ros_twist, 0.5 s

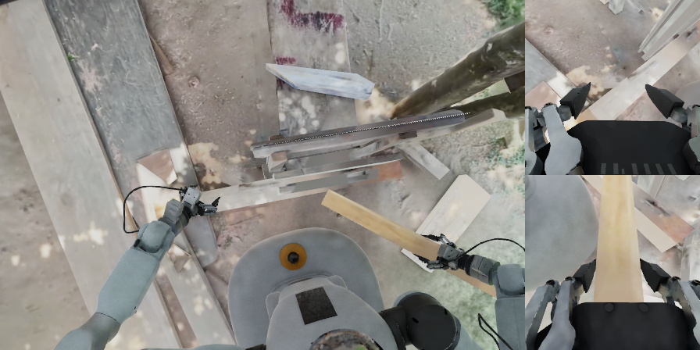R 38 -431 253, 38 49 -79, 74 -67 -7, 70. L 413 232 241, 34 -50 -80, -69 -71 14, 91. Camera 349 51 1524, 5 -1 -100, -26 -97 0

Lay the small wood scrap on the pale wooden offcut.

right_twist: {linear: {x: -0.161, y: -0.129, z: -0.098}, angular: {x: -0.11, y: -0.05, z: -0.89}}
right_gripper: {position: 0.028}
left_twist: {linear: {x: 0.096, y: 0.131, z: -0.115}, angular: {x: 0.15, y: 0.05, z: 0.51}}
left_gripper: {position: 0.092}
